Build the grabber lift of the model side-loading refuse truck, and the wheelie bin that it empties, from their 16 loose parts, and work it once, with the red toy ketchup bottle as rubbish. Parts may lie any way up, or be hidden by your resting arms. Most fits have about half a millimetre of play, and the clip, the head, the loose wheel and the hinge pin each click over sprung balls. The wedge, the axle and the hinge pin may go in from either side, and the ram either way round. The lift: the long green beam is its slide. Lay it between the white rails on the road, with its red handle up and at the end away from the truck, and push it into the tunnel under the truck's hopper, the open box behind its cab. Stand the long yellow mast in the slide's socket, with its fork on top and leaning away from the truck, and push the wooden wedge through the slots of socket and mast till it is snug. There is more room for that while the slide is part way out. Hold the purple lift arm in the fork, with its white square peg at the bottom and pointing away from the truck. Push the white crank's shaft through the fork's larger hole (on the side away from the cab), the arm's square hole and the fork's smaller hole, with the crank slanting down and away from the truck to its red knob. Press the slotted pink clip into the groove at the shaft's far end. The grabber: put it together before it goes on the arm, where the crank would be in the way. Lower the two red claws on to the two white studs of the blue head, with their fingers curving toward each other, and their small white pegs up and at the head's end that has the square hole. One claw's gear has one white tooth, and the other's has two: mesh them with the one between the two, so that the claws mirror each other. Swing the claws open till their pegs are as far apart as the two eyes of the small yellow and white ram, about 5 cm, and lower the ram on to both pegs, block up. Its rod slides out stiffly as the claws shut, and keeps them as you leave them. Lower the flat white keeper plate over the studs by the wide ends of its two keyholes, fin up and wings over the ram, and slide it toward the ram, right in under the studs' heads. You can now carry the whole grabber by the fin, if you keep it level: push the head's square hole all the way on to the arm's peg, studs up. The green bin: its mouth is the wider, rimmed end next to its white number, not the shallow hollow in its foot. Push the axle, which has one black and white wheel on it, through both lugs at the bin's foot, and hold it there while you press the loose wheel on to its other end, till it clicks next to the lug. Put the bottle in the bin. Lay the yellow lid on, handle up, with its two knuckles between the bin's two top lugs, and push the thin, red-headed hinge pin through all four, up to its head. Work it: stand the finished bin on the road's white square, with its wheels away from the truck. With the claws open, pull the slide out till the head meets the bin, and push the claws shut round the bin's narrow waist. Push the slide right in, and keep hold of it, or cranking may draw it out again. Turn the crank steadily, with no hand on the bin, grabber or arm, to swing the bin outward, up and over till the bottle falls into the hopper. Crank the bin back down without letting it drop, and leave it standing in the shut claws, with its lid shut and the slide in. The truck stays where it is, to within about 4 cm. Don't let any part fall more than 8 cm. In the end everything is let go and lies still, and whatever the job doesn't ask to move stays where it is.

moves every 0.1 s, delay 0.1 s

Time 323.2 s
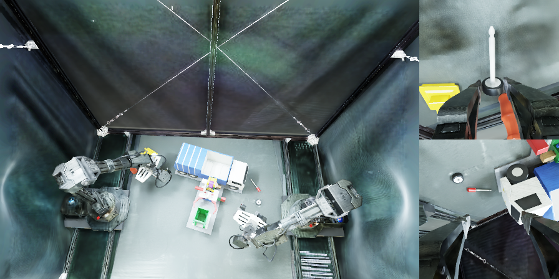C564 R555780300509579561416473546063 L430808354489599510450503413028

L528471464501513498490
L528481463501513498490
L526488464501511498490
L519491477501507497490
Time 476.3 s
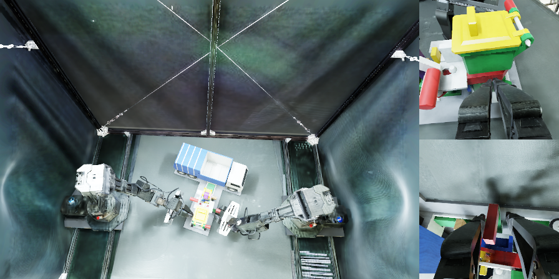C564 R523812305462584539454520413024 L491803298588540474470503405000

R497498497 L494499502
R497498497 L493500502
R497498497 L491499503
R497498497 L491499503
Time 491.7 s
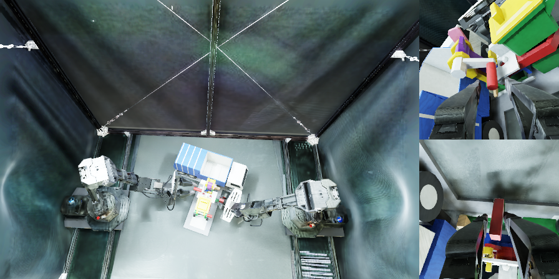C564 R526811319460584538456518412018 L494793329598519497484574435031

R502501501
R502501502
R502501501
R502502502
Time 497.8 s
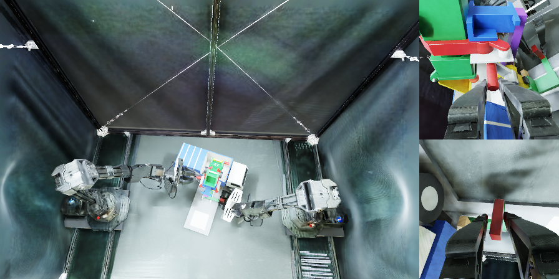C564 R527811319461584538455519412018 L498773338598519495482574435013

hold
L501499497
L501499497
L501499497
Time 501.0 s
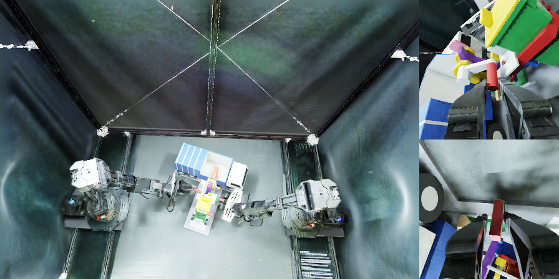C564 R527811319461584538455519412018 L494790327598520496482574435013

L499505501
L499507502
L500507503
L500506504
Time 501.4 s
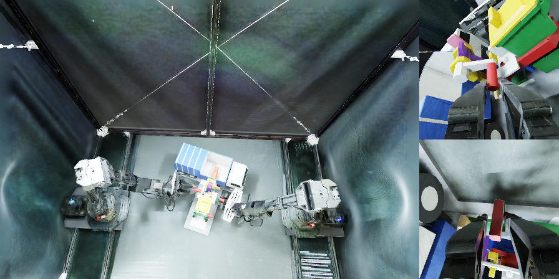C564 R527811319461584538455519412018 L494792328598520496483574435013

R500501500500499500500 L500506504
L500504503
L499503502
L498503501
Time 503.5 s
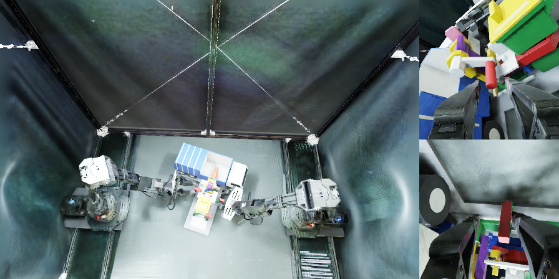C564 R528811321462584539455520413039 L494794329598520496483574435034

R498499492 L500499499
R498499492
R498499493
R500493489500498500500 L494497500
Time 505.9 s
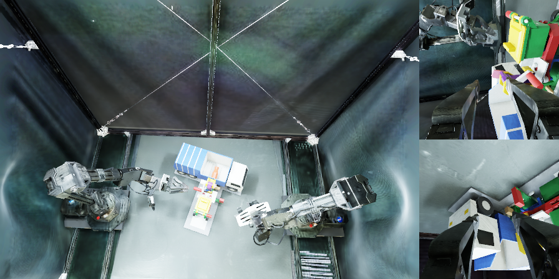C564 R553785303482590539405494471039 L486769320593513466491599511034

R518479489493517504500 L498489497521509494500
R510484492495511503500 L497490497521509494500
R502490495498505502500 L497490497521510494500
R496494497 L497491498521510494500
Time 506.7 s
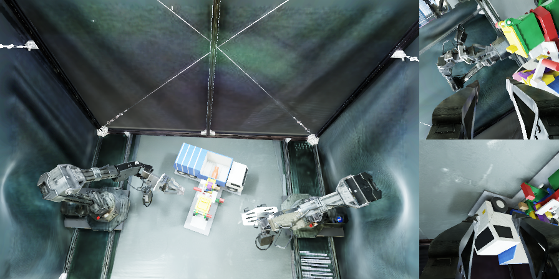C564 R556781301484591537402490483039 L482765316585522451512581557034

R497498499 L496492498521510494500
L496493498521510494500
L496493499521510494500
L496493499520510494500
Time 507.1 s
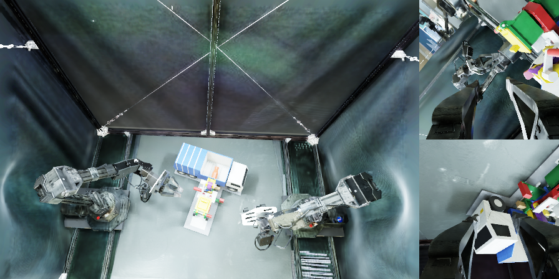C564 R556781300484591537402489483039 L480764313580528447524566572034

L496493499520511494500
L496494499520511494500
L496494499520511493500
L496495500520511494500
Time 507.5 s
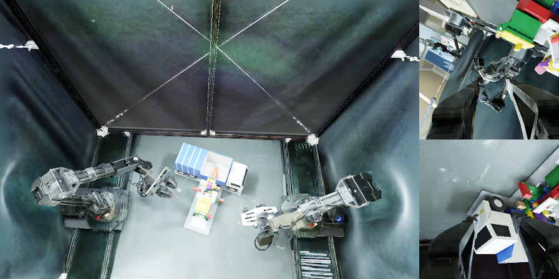C564 R556781300484591537402490483039 L477763311574536444539545580034

L496494500520511494500
L496495500520512494500
L496495500520512494500
L499495501513508496500
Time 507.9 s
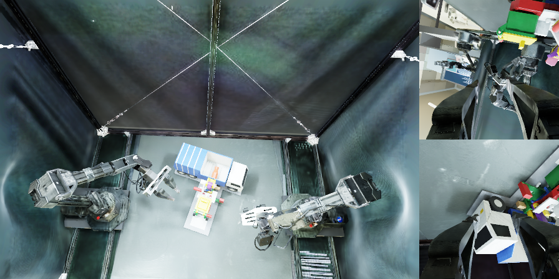C564 R556781300484591537402490483039 L474763309568545442553524581034

L501495501507503497500
L503495502503501498500
L503496502
L503496503
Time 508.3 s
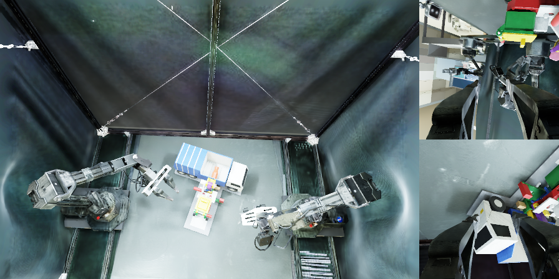C564 R556781300484591537402490483039 L474762309567546442556519581034

L504496502
L503497502
L502499501
hold
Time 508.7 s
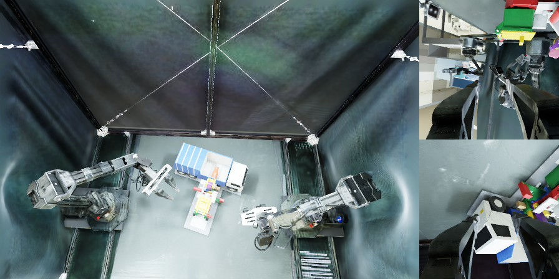C564 R556781300484591537402490483039 L474761310568546443556518581034

L499500499507504498500
L496500497513509496500
L494499496517512495500
L492498496518514495500
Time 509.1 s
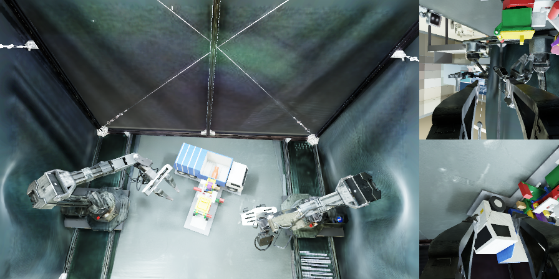C564 R556781300484591537402490483039 L473762309565551443563505577034

L492498496518514496500
L492499495518514496500
L492499496518514495500
L492499496518515495500
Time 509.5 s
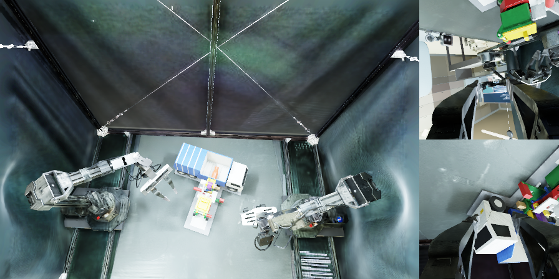C564 R556781300484591537402490483039 L470762307558560445576486564034

L492499497518515495500
L492499496518515496500
L492499496518516496500
L492500496518516496500
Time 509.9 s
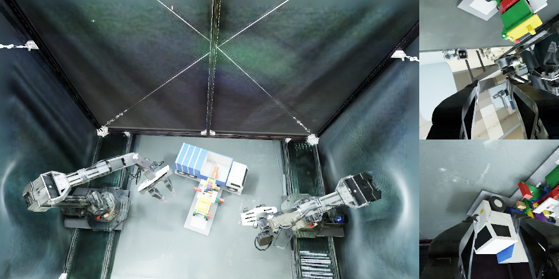C564 R556781300484591537402490483039 L468762306551569448585470544034

L492500497517516496500
L492499498517516496500
L492500498517517496500
L492500498517517496500
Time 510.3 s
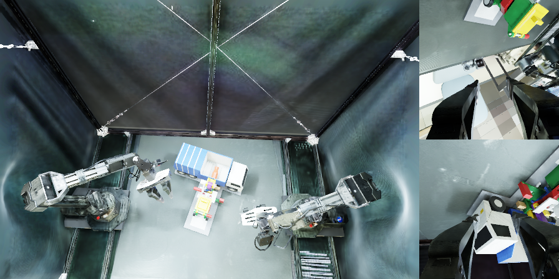C564 R556781300484591537402490483039 L464763305544577454590459516034

L493500498517517496500
L493500499517517496500
L493500499516518496500
L493500499516518497500
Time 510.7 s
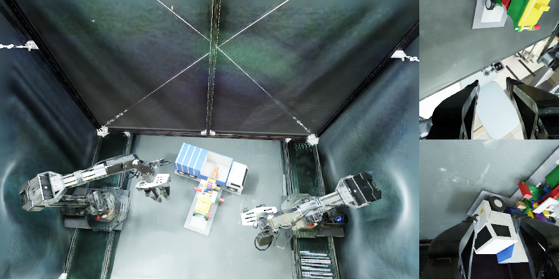C564 R556781300484591537402490483039 L461764304538583459589455491034

L492500499516518497500
L492501499516518497500
L493501499516518497500
L493501500515519497500
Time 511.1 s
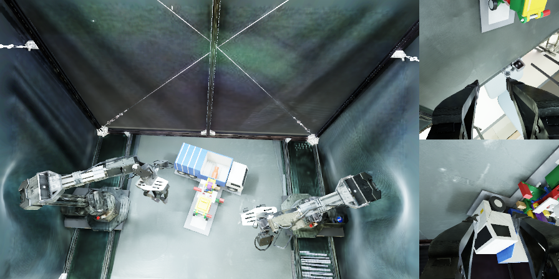C564 R556781300484591537402490483039 L458765303533589467583456464034

L493500500515519497500
L493500501515519497500
L494500500515519497500
L494500501515519498500
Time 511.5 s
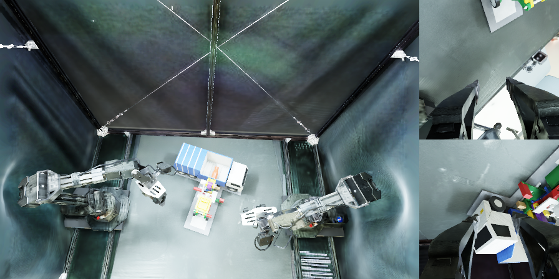C564 R556781300484591537402490483039 L456766303528593475570462439034

L494500501514519498500
L493501501514520498500
L493501501514520498500
L494501502514519498500
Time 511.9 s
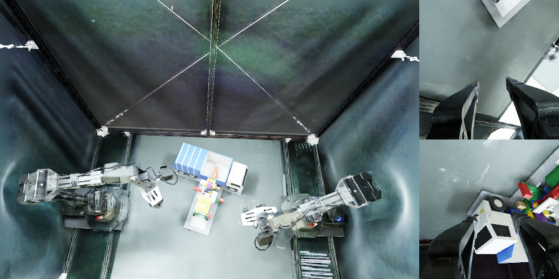C564 R556781300484591537402490483039 L453767303525595483552473419034

L494501502514519499500
L494501502514520499500
L494502502514520499500
L495501502514520499500
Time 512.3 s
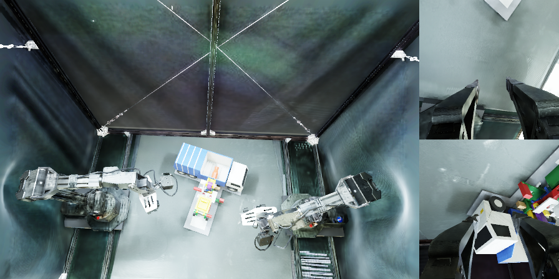C564 R556781300484591537402490483039 L451768303522597493530486406034

L494503502513520500500
L493504503513520500500
L491506503510514501500
L489508503507509502500
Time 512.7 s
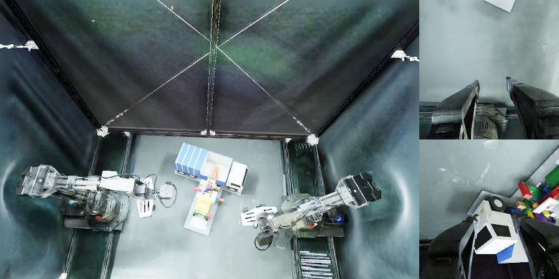C564 R556781300484591537402490483039 L449768303522598501507499400034

L490509504505506502500
L491508503504505502500
L491508503503504502500
L491508502503504502500
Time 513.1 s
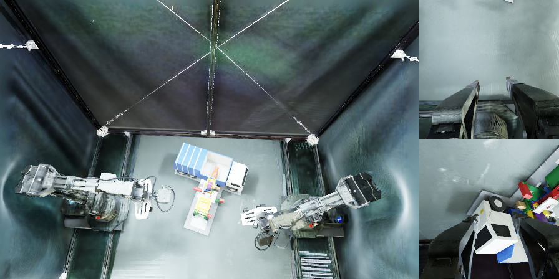C564 R556781300484591537402490483039 L447770304520598503501503400034

L492508503503504502500
L494506502503502501500
L496504503
L498503503
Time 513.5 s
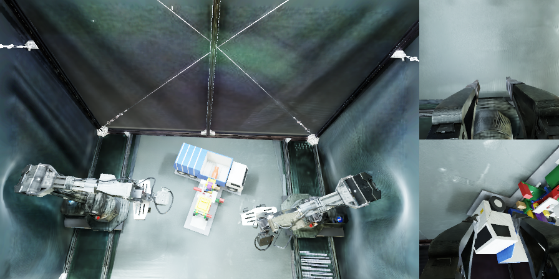C564 R556781300484591537402490483039 L445771304519598505498505400034

L498503503
L498503502
L498503502
L499502502
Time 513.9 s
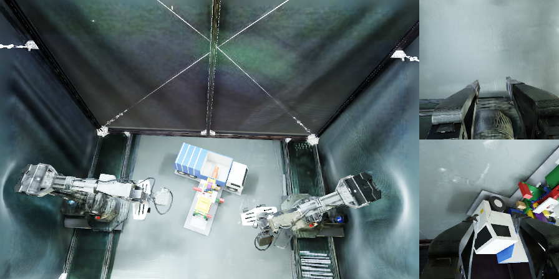C564 R556781300484591537402490483039 L445771304519598506498506400034

L500501501
hold
hold
hold
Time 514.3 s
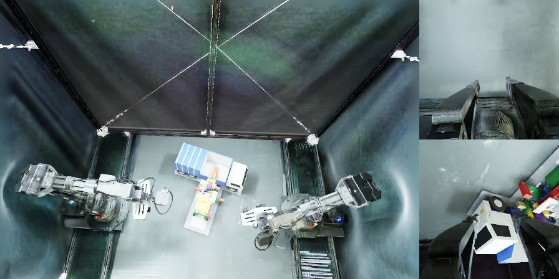C564 R556781300484591537402490483039 L445772305519598506498506400034

hold
hold
hold
hold
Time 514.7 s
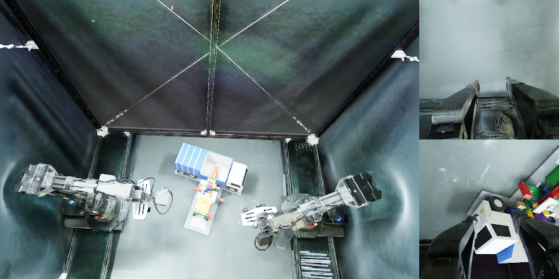C564 R556781300484591537402490483039 L445772305519598506498506400034

hold
hold
hold
hold
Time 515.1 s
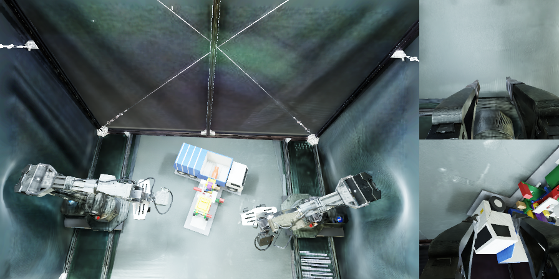C564 R556781300484591537402490483039 L445772305519598506498506400034

hold
hold
hold
hold
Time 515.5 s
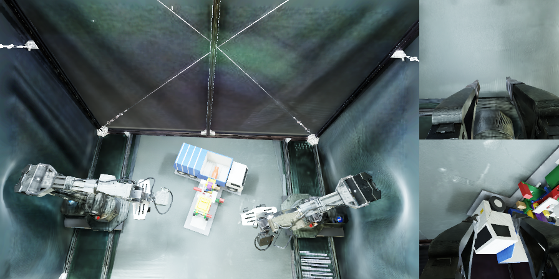C564 R556781300484591537402490483039 L445772305519598506498506400034

done
